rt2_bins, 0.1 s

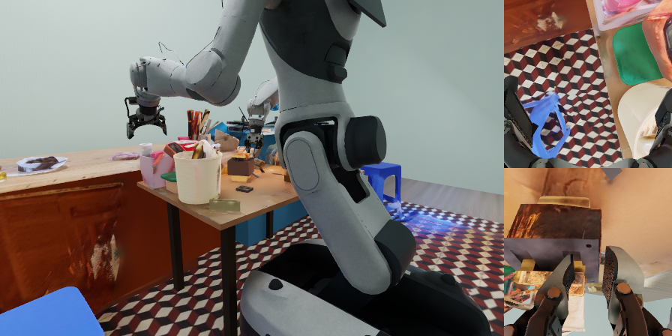R 342 -118 113, -7 29 -95, -91 -40 -6, 28. L 454 345 242, 52 -16 -84, -28 -96 0, 121. Camera -515 811 352, 66 -71 -23, -74 -68 0

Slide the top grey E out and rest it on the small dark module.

0 128 128 128 128 128 128 198 128 128 128 128 128 128 0
